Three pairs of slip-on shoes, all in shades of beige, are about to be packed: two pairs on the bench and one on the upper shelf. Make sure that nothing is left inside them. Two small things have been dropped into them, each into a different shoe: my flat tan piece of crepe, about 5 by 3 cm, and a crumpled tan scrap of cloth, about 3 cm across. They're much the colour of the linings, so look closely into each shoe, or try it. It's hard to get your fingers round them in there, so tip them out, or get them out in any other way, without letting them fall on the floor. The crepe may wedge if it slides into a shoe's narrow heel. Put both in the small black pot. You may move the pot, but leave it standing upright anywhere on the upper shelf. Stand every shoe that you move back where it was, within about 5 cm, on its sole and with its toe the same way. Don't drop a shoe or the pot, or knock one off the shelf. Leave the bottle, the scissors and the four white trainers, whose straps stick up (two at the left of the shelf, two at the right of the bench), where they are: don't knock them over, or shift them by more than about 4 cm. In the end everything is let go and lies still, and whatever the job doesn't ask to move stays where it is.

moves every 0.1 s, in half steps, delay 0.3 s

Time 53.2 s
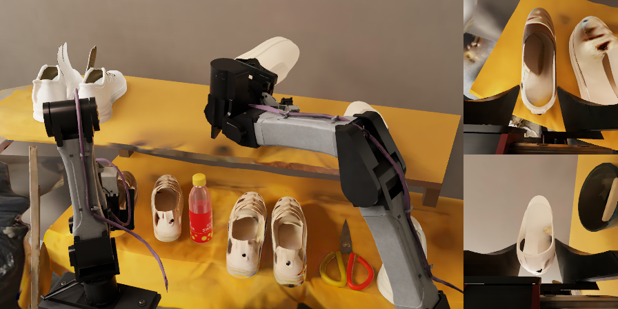C532 R513605505556498583482597515066 L422705498499551586600499502086

R504526500523498530490 L503492486496504502500
R504526500523498530490 L503492486494506503500
R500530502521498528490 L503492486494506503500
R496528502521496528490 L503490488496506502500
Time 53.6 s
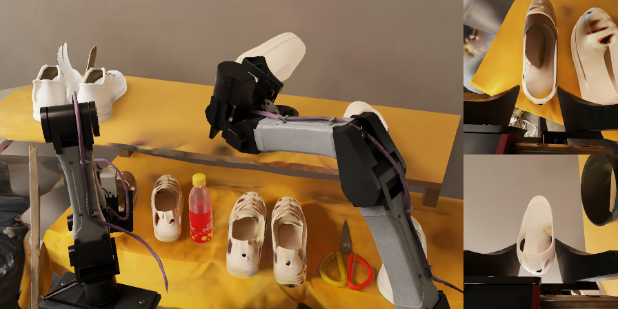C532 R516603504558496581463587531066 L422704495498555584600498503086

R494528505523496528490 L503490490498506502500
R493524507525496528490 L505492487496506502500
R487526511523494524490 L504494485496508502500
R480530518520494520490 L505492487496508502500
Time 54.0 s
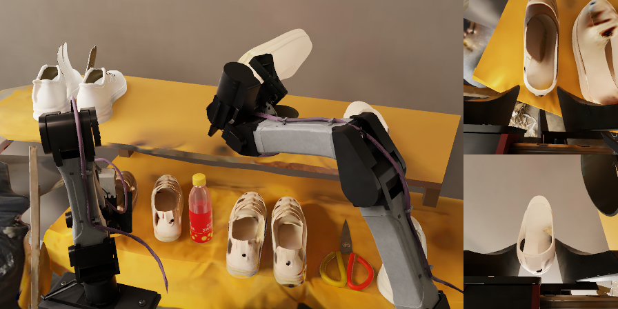C532 R518598501560495580446571545066 L421704492498559581600498504086

R476526521524494522490 L505494487496508502500
R476520521527494523490 L507492487496508502500
R476516521524492520490 L505492487496508502500
R474520521515492508490 L505492489496508502500
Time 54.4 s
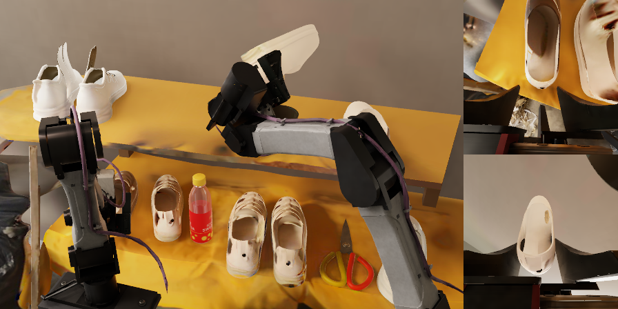C532 R520596500562494578435552556066 L421703488498563578600499504086

R474524521510492501490 L505492489496508502500
R472530523506492495490 L503490490496508500500
R470534525501492492490 L501488492498506502500
R466530524490490477490 L502484496498508502500
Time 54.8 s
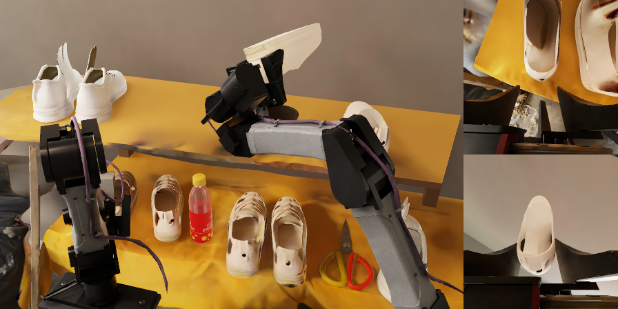C532 R521594500563494577431540560066 L422704484498566575600499504086

R464524522480488466490 L504484498498508502500
R465514516475486458490 L501484506502508502500
R473500507475482458490 L498480518506508503500
R478488500475480458490 L500484518506508501500
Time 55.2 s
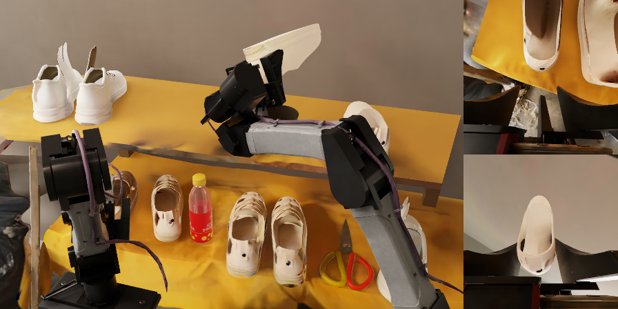C532 R519596501563495578434549557066 L422704479498571570600498504086

R479484496478480460490 L502484520506508501500
R477492496478480460490 L500484520506506501500
R474508499471480455490 L502484520506508501500
R470518499467478453490 L502484520506508501500
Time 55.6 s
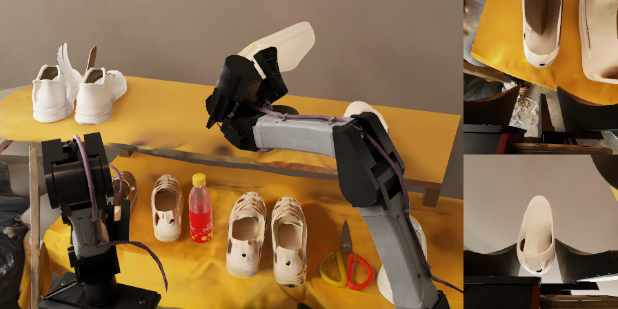C532 R519593501559495581445571544066 L422704479498571570600499504086

R470518497469478455490 L502484520506506501500
R473512493472478461490 L502484520506506501500
R477512490470480459490 L502484520506506501500
R479514490470480459490 L500484520506506501500
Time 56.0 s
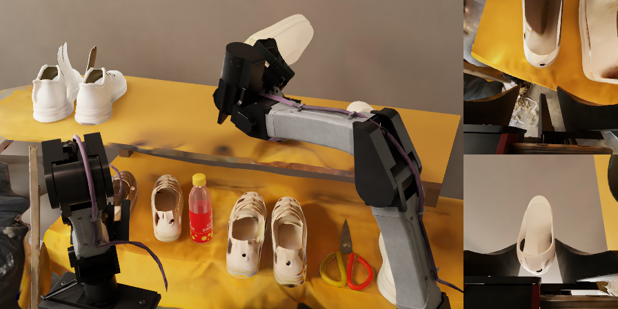C532 R518592500553497585462588527066 L422704479498571570600499504086

R481506488472480463490 L500484520506506499500
R482498486472480465490 L500484518506506499500
R486488483474482467490 L504486518506508499500
R490482481477482470490 L504486516504508500500
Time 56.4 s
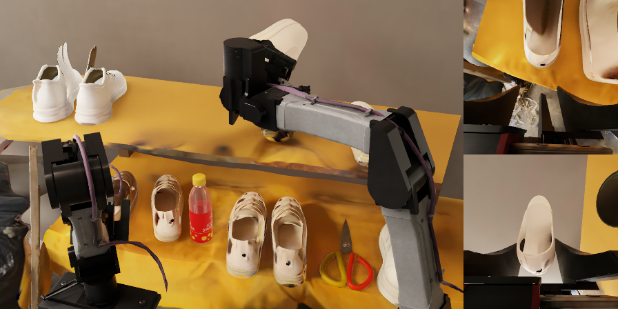C532 R517595498548502588481598508066 L421704479497571570600499504086

R494482481477484470490 L504486516504508500500
R496486478477484468490 L504486516506508499500
R496490478475484469490 L504486518506506499500
R496494478475484469490 L504486516506506499500
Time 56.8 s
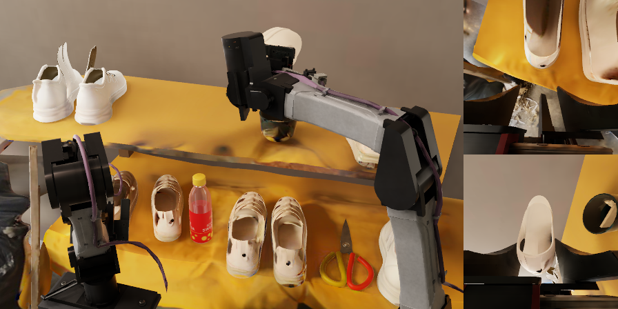C532 R517595495541508591502599490066 L421703479498571570600500504086

R496494482479486474490 L504486516506506499500
R493496487486490477490 L504488516506506499500
R495500486486490477490 L504488516504506500500
R495504486483490476490 L504488516504506500500
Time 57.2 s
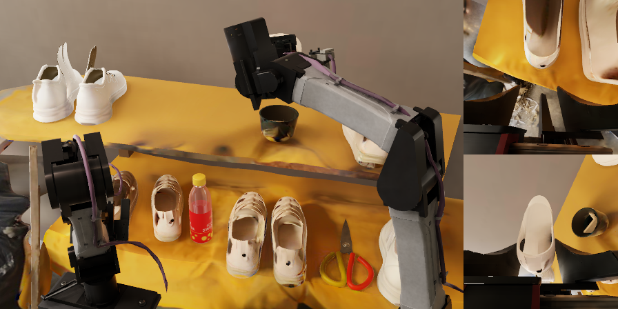C532 R519594491537516592521595476066 L421703480498571571600500504086

R497506488481490476490 L504488516504506500500
R493506493488494483490 L504488516504506500500
R488510501495496490490 L504488516504506500500
R485522508495498492490 L504488516506506499500
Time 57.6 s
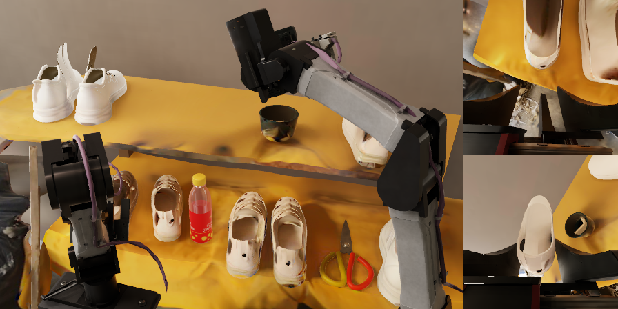C532 R520593488534520592534588468066 L421703480498571571600500504087

R485524508495500492490 L502488516504506500500
R485524508497500494490 L503490512504506500500
R485522510 L505492512504506500500
R485522510 L505494510504506500500
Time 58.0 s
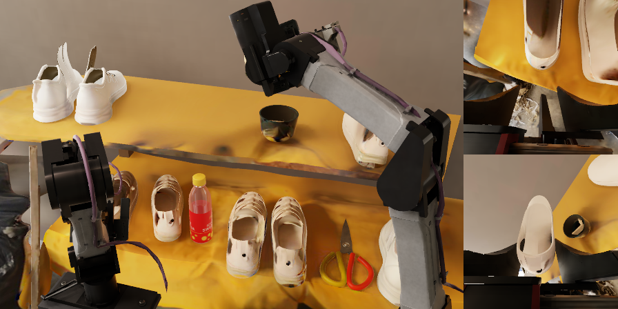C532 R521591487533521592536587467066 L421703480497570571600500504087

R487524509497502494490 L505494510504506498500
R487524509497502494490 L505494508502506498500
R487524509497502494490 L505494510502506500500
R487524509497502494490 L505494510
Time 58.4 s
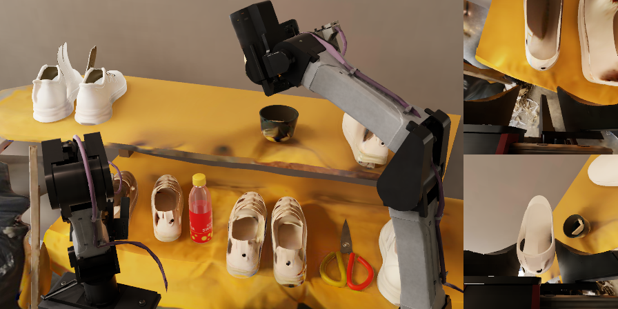C532 R520591487533521592536587468066 L421703480498570571600500504087

R487524509497502494490 L505494510
R487524509497502494490 L503494508
R487524509497502494490 L501494508
R487524509497502494490 L501494508
R489522509 L503494508
R493516507 L503494508
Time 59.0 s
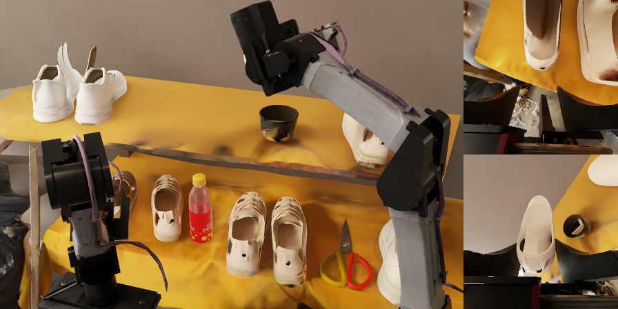C532 R520591487533521592536587468066 L421702480498570571600500503087

R498506502 L503494508
L501494508
R504496500 L503494508
L503494508
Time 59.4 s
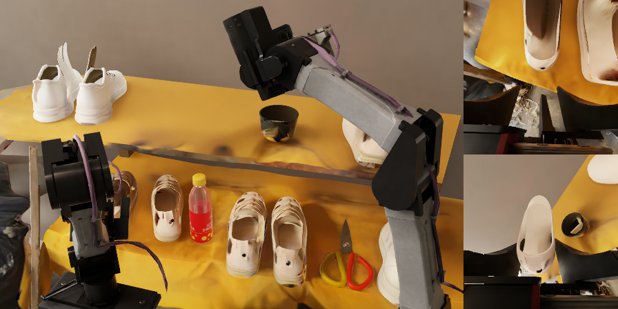C532 R518594488533521592539586466066 L421702480498570571600500503087

L503494508
L501494508
L503494508
L503494508
L503494508
R532498501497498492490 L501494508
R561496502494496485490 L503494508
R576502496492494479490 L503494508
R596494494492494477490 L503494508
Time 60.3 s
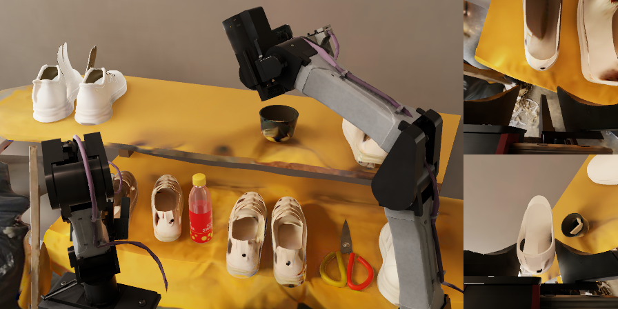C532 R519594489534520592539586467066 L421702480498570571600500503087

R599490487491492475490 L503494508
R587496487491490475490 L503494508
R583504489489488473490 L501494508
R581512489489486471490 L501494508
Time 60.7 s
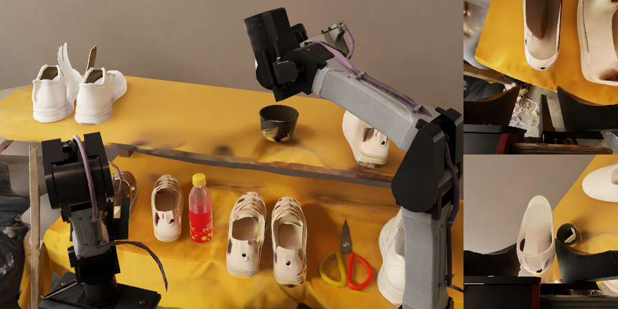C532 R533593489536518592547581465066 L421702480498570571600500503087

R574516492489486473490 L503494508
R575514488491486473490 L503494508
R575514488491484473490 L503494508
R569514487491484473490 L503494508
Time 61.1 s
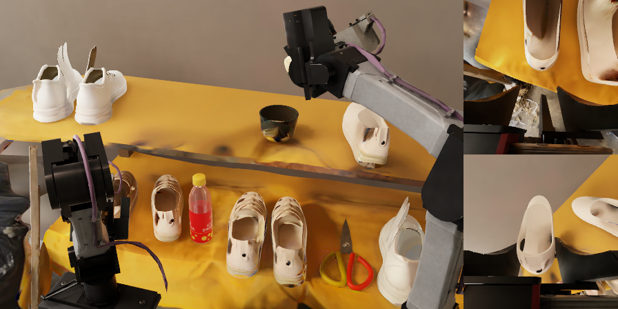C532 R545593489537516592556575464066 L421702480498570571600500503087

R571514486493484473490 L503494508
R571516486493482473490 L503494508
R563520487493482473490 L503494508
R563520487495480472490 L503494508
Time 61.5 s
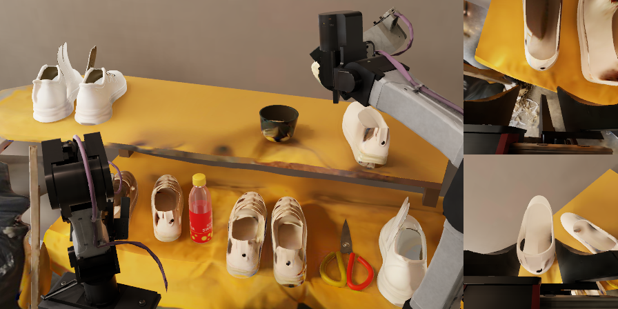C532 R558594488537513592565567464066 L421702480498570571600500503087

R563522487495480470490 L503494508
R557522486493480473490 L503494508
R557524486495480472490 L503498506
R557526486497478470490 L502498504
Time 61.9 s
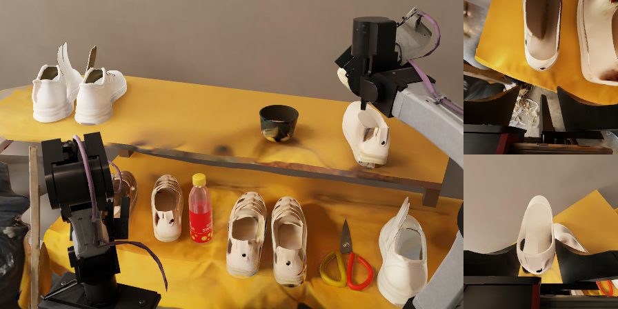C532 R574596487537510592575556464066 L421702481498570572600500503087

R549528485497478472490 L502498504
R547534485495478470490 L504498504
R547538485497476468490 L504500504
R541536486497476470490 L504500504
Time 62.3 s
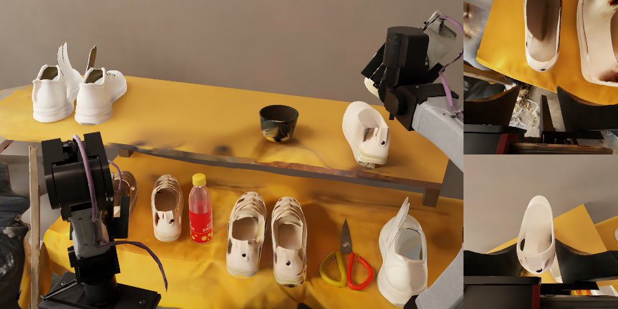C532 R586599485537506593581547465066 L421702481498570572600500503087

R536548482495476470490 L504500502
R530556483495474468490 L504500502
R522556484495474470490 L504500504
R514568482491474471490 L504500502
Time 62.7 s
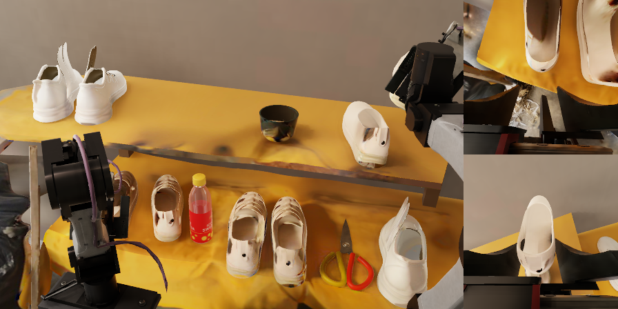C532 R599605484534501594588533467066 L421702481498570572600500503087

R504576479491472471490 L504500502
R498568480491474475490 L504500504
R492568481492476477490 L504500502
R488562481492478479490 L504500502
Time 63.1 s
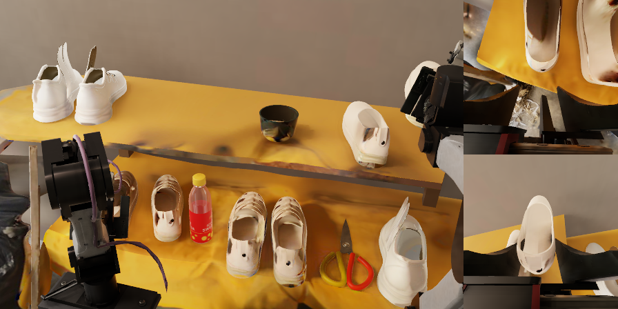C532 R605614482530501595593522471066 L421702481498570572600500503087

R486548481492480485490 L504500502
R486544481493482487490 L504500502
R486538483495482488490 L504500504
R484532486497484490490 L502500502
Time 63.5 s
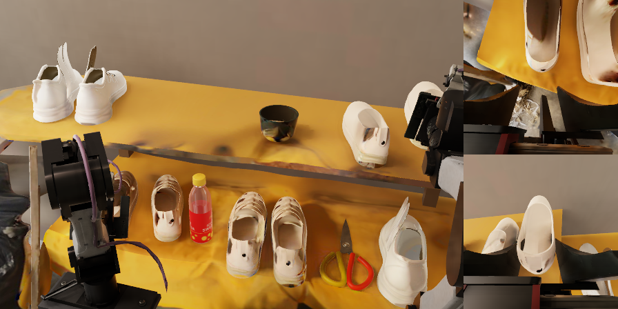C532 R606625480525504597596511475066 L421702481498570572600500503087

R484532486497486492490
R485528488497486492490
R487528487497488492490
R489520489497488494490
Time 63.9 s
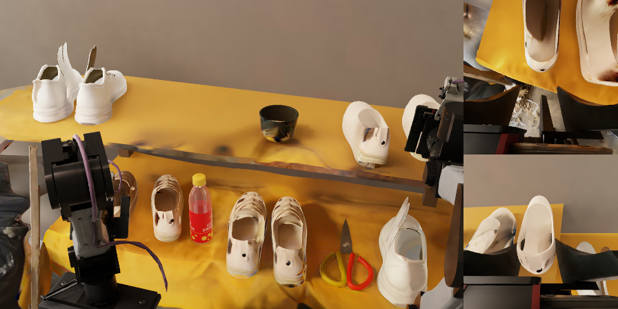C532 R606630478521506598597506478066 L421702481499570572600500502087

R489518489500488496490
R489520489500488496490
R487526487498488496490
R487528487496488496490
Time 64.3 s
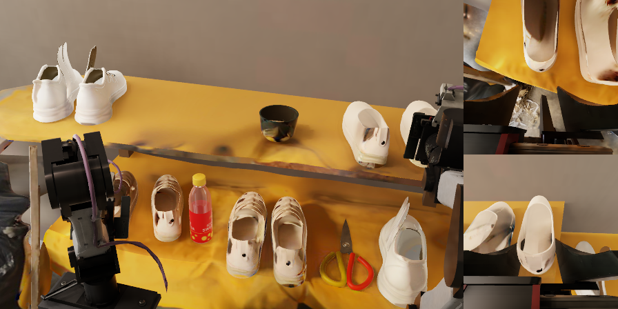C532 R606632478521506598598503479066 L422702481499570572600500501087

R487522489498490496490
R487518489498490498490
R489518489498490498490
R489518491498490498490
